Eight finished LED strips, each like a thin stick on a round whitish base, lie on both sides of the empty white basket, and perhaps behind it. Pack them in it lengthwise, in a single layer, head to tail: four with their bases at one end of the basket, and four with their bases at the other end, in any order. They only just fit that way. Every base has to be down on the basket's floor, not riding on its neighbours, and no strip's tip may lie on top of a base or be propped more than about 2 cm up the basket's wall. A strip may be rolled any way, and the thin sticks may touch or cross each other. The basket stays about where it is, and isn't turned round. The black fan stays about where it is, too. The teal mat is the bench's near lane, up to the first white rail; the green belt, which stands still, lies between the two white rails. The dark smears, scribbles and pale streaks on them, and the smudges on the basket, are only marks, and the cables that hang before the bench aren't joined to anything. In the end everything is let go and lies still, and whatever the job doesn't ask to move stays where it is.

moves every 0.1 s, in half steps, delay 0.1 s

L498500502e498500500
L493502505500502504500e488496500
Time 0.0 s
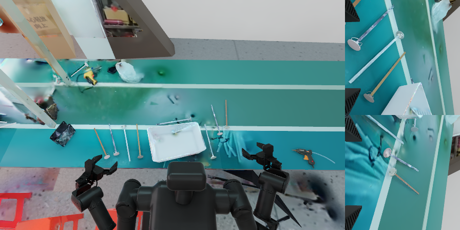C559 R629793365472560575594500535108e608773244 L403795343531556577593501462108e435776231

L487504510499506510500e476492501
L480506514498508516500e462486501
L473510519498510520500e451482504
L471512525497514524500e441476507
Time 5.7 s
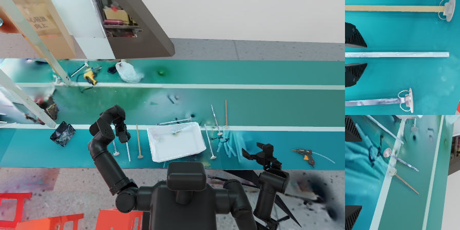C559 R629793365472560575594500535108e608773244 L414825387500600500404500472028e414710335

L501508504
L502508502
L502506502
hold
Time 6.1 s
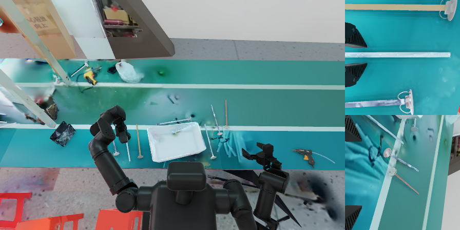C559 R629793365472560575594500535108e608773244 L414827387500600500404500472028e414710336

hold
L500498504
L500498504
L502502502
L502506502
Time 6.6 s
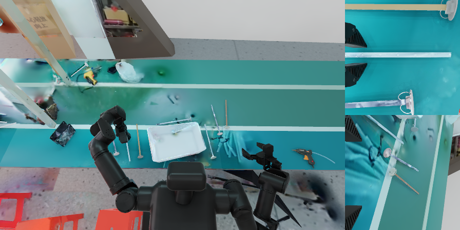C559 R629793365472560575594500535108e608773244 L414827388500600500404500472028e414711336

L500508500
L498508500
L500508500
L500508500
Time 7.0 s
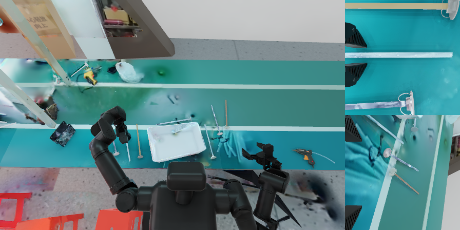C559 R629793365472560575594500535108e608773244 L414828388500600500404500472028e415712336

L500508500
L500508500
L500508500
L500508500
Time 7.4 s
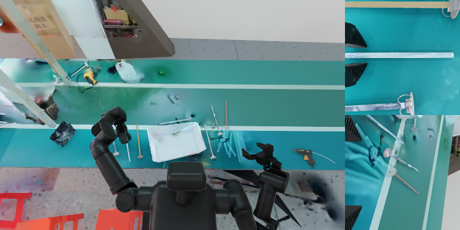C559 R629793365472560575594500535108e608773244 L414830388500600500404500472028e415712336

L500500500
hold
L500498500
hold
L500496498
L498494498500498500500
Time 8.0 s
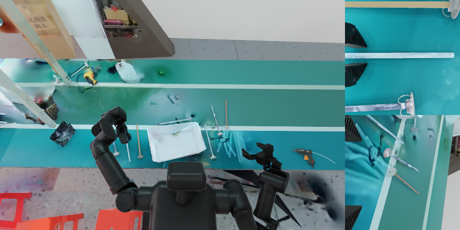C559 R629793365472560575594500535108e608773244 L414830388500600500404500472028e415713336

L498494500500498500472
L498498500500498500472
L498498500500498500480
L496498500500500500492
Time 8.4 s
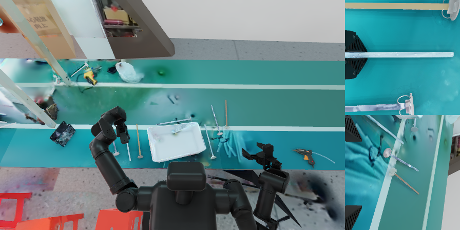C559 R629793365472560575594500535108e608773244 L414829388500600500404500472009e415712336

L496498500500500500492
L498500500500500500492
L498458500
L500416500
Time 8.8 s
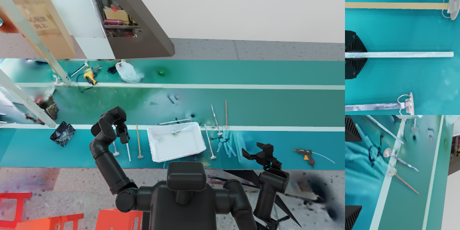C559 R629793365472560575594500535108e608773244 L414828387500600500404500471009e414711335

L501392506
L504394502
L502396502
L502396502
